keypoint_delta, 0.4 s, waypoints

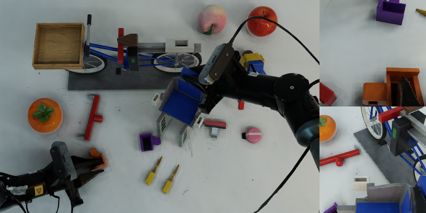R 67 753 344, -74 53 42, 50 2 86, 14. L -149 915 182, 81 48 35, 39 0 -92, 20. Camera 934, 0 94 34, 100 0 0

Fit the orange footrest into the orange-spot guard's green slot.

R504505506512501521499499496 L500501500497500507502500494
